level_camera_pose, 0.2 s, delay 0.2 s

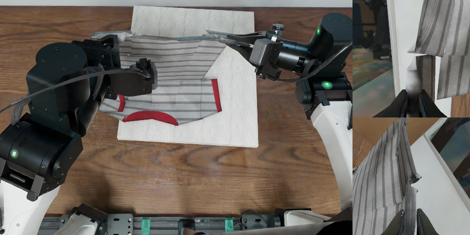R 119 523 349, -93 8 35, 19 -72 67, 12. L -111 451 296, 19 35 92, -4 93 -35, 12. Camera 904, 1 95 33, 100 -1 0
R530631337407508535519428567012 L472613324519535592496593465012

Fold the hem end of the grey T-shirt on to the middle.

R536635345407516533505417556000 L480625333520545587503589454000
